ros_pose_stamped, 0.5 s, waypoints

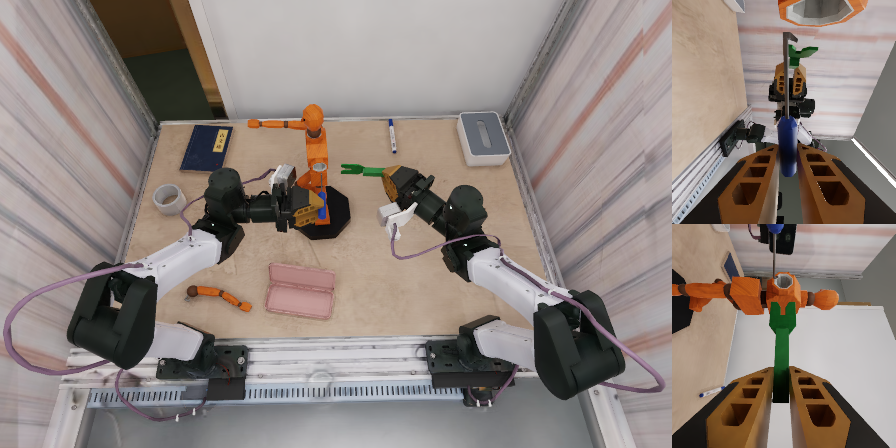R 321 -115 279, 71 71 3, -4 -1 100, 14. L 249 32 273, 2 -100 -1, 8 -1 100, 15. Camera -171 4 939, 50 -1 -87, -2 -100 0
right_pose: {position: {x: 0.3210, y: -0.1153, z: 0.2787}, orientation: {x: 0.261, y: 0.644, z: 0.662, w: 0.282}}
right_gripper: {position: 0.0137}
left_pose: {position: {x: 0.2493, y: 0.0317, z: 0.2735}, orientation: {x: 0.709, y: 0.036, z: -0.021, w: 0.703}}
left_gripper: {position: 0.0151}

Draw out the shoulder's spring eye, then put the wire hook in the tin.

right_pose: {position: {x: 0.3210, y: -0.1154, z: 0.2787}, orientation: {x: 0.261, y: 0.644, z: 0.662, w: 0.282}}
right_gripper: {position: 0.0000}
left_pose: {position: {x: 0.2476, y: 0.0332, z: 0.2808}, orientation: {x: 0.704, y: 0.023, z: -0.008, w: 0.709}}
left_gripper: {position: 0.0000}
